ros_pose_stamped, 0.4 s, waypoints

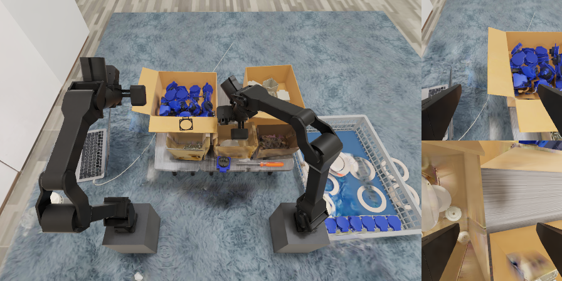R 376 -84 97, 39 6 -92, 92 1 39, 86. L 350 306 277, 77 -1 -64, -2 -100 -1, 86. Camera -197 15 822, 55 0 -84, 0 -100 0
right_pose: {position: {x: 0.3759, y: -0.0844, z: 0.0971}, orientation: {x: 0.685, y: 0.700, z: 0.161, w: 0.119}}
right_gripper: {position: 0.0857}
left_pose: {position: {x: 0.3500, y: 0.3058, z: 0.2767}, orientation: {x: 0.905, y: -0.010, z: 0.425, w: 0.000}}
left_gripper: {position: 0.0860}

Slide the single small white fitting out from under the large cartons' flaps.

right_pose: {position: {x: 0.3756, y: -0.0846, z: 0.0887}, orientation: {x: 0.684, y: 0.701, z: 0.162, w: 0.120}}
left_pose: {position: {x: 0.3498, y: 0.3058, z: 0.2768}, orientation: {x: 0.905, y: -0.010, z: 0.425, w: 0.001}}
